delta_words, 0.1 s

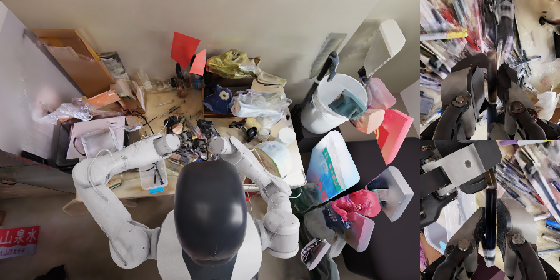R -96 1104 390, -66 68 30, 74 64 17, 10. L -117 1105 443, 37 76 53, 82 -54 19, 8. Camera 1265, -1 94 35, 100 1 0

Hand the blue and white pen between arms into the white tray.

R right 0 open 10 L left 2 down 2 tipaway 0 close 8
